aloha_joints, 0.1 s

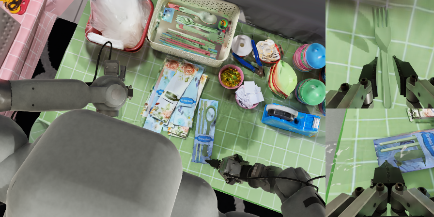R joints -64 44 -22 64 3 31 -38, 174 -167 9, 0 74 -67, 100 0 0, 0. L joints 42 -51 48 -92 -104 3 -59, 285 165 24, 17 5 -98, 29 -96 0, 19. Camera 65 -57 1495, 15 5 -99, 34 -94 0
[0.739, -0.890, 0.830, -1.611, -1.822, 0.053, -1.025, 0.19, -1.111, 0.765, -0.376, 1.124, 0.048, 0.537, -0.665, 0.00]

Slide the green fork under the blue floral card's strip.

[0.743, -0.902, 0.835, -1.589, -1.818, 0.052, -1.015, 0.18, -1.111, 0.765, -0.376, 1.124, 0.048, 0.537, -0.665, 0.00]
